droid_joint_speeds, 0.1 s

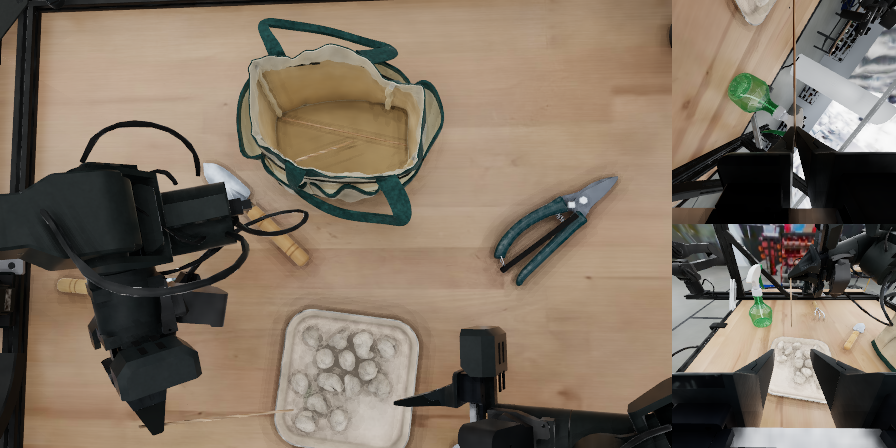R joints 22 97 42 31 20 8, -116 -23 124, 0 92 -40, 100 1 1, 40. L joints 14 94 51 -63 72 -14, -108 207 156, -95 -14 -29, -17 -55 82, 1. Camera 4 -1 706, 12 8 -99, 0 -100 -8

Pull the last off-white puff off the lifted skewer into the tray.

[0.00, 0.00, 0.00, 0.00, 0.00, 0.00, 0.48, 0.21, 0.00, 0.33, 0.03, 0.00, -0.52, 1.00]
